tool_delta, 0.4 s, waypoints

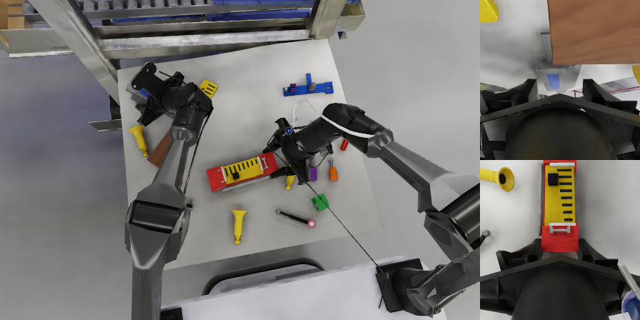R 85 729 200, -52 84 -16, -29 0 96, 50. L -232 729 376, -64 66 39, -53 -2 -85, 59. Camera 750, 1 96 27, 100 -1 0

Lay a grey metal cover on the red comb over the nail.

R500500500500500500458 L502500507501499498501
